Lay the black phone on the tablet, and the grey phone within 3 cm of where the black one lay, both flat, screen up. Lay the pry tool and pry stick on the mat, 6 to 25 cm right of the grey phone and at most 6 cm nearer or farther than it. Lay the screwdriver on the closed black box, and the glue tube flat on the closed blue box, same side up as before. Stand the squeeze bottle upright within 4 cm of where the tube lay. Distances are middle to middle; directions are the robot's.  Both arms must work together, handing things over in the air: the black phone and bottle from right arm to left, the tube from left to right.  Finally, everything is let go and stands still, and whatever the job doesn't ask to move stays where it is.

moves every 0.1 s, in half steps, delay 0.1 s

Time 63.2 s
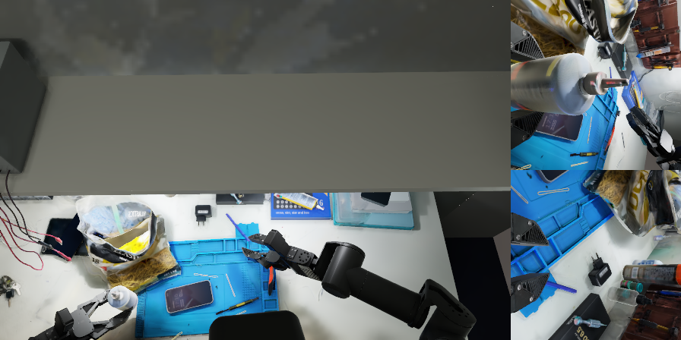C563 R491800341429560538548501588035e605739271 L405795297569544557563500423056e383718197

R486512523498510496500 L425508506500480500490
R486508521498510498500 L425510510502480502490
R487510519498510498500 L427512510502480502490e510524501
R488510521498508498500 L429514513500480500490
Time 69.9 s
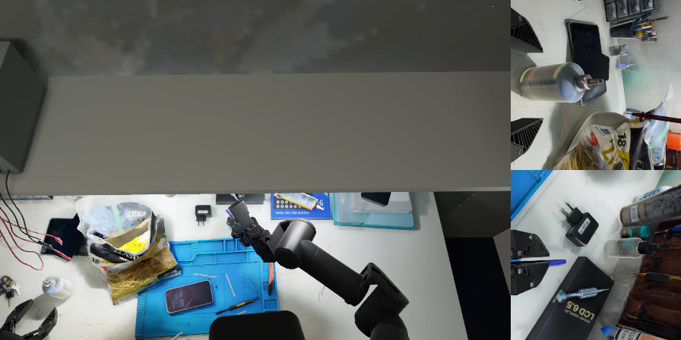C563 R478807364456571555578500562008e574751283 L341803295526543586596500472077e385731204

hold
R500504474500486500493
R500506448500474500493
R503508436502470500493
R501506434502468500493
R501510432500468500493
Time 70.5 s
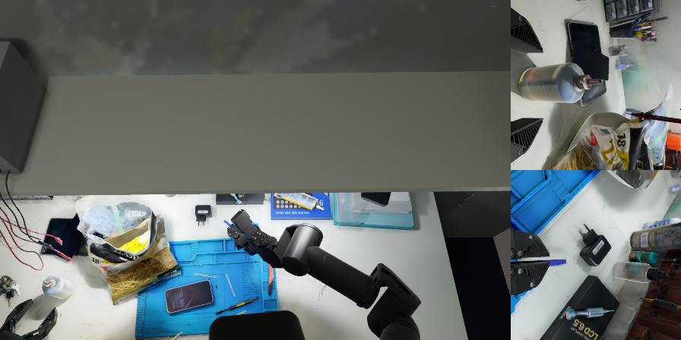C563 R478808354447571546566501575008e581749282 L341803295526543586596500472077e385731204

R501506436500470500493
R501508436502470500492
R501506434502468500492
R501510432500468498492
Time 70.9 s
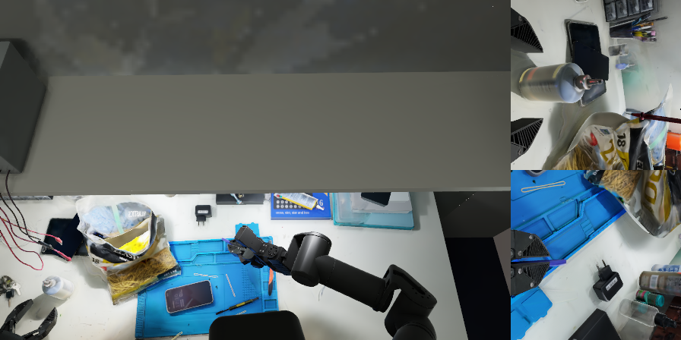C563 R478810341438571533548500588008e589746281 L341803295526543586596500472077e385731204

R499508436500470500492
R497508434500470500492e521492490
R497510432500470500492e517494491
R493514431500470500492
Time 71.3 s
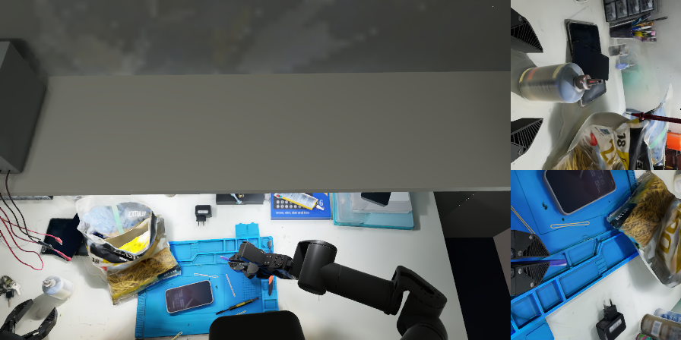C563 R478811328432571519527500596008e594743280 L341803295526543586596500472077e385731204

R495518431500470500492
R496524448500476500492
R497534460500482500492
R500534478500492500492
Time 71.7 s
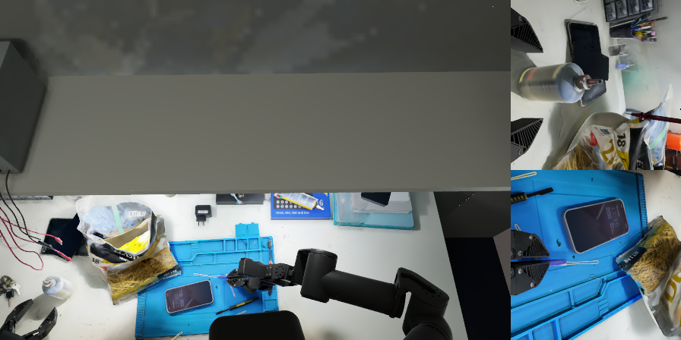C563 R477816316429570506508499600008e596742279 L341803295526543586596500472077e385731204

R499528488
R497516492498498500516
R496506496498498500516
R498506494498498500513
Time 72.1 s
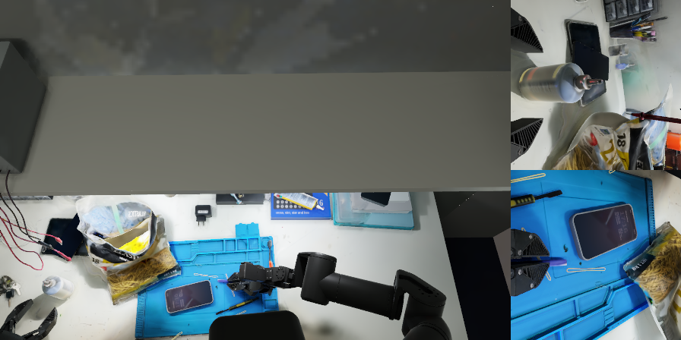C563 R477819315429570505506499600013e596742279 L341803295526543586596500472077e385731204

R501506492498500498505
R501506492
R501504492
R500504494
